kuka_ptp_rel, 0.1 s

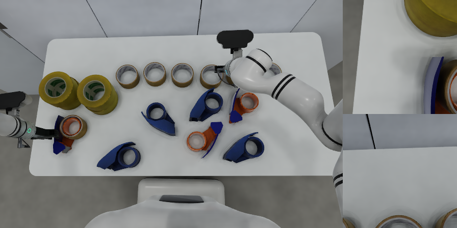R joints 67 97 -140 -49 -124 -54 228, 524 -149 93, 43 -1 -90, 0 -100 1, 15. L joints -28 -55 148 60 -106 -53 2, 270 489 66, 0 0 -100, 15 -99 0, 15. Camera 159 17 849, 24 4 -97, 1 -100 -4

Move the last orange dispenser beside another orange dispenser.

R: GRIP(15.0)
L: PTP_REL {A1 -0.02, A2 -0.55, A3 0.09, A4 -0.52, A5 0.16, A6 0.19, A7 0.04}
L: GRIP(15.4)
